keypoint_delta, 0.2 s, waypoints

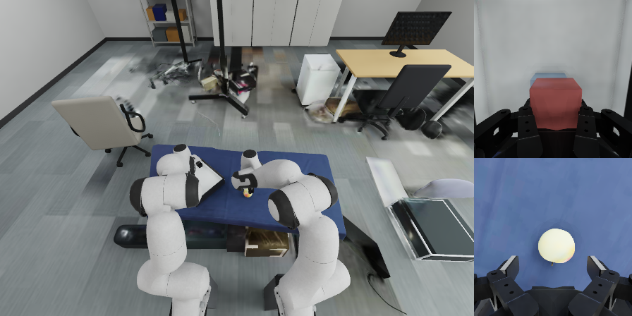R 56 1054 630, 0 100 0, 32 0 -95, 85. L -303 1057 678, 1 100 1, 72 -1 -69, 39. Camera 1149, -1 77 64, 100 1 0

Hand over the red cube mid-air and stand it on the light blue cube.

R500500502503499494499499502 L495504503469501525526501472
